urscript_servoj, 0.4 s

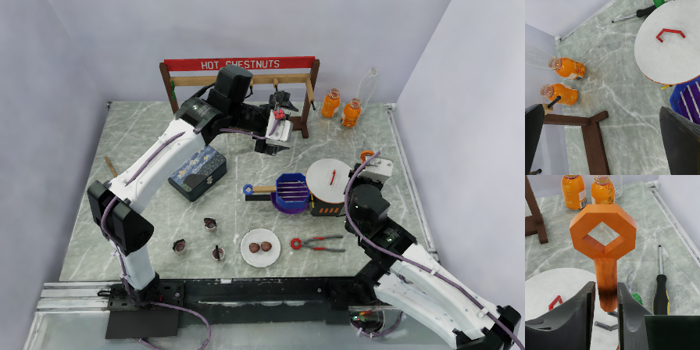R joints 39 36 31 -4 57 6, 258 -273 263, 95 -31 -9, -31 -95 3, 14. L joints -39 103 111 -39 45 63, 320 -79 354, 3 -93 -36, -77 21 -60, 88. Camera -175 17 953, 52 -4 -85, -2 -100 3
servoj([0.6833, 0.6348, 0.5402, -0.0675, 0.9939, 0.0983]) # right
rq_move(216) # right
servoj([-0.6891, 1.7955, 1.9296, -0.6848, 0.7848, 1.0972]) # left
rq_move(4) # left

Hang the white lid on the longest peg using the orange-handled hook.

servoj([0.7474, 0.7389, 0.4465, 0.3003, 1.0893, -0.0147]) # right
rq_move(255) # right
rq_move(2) # left
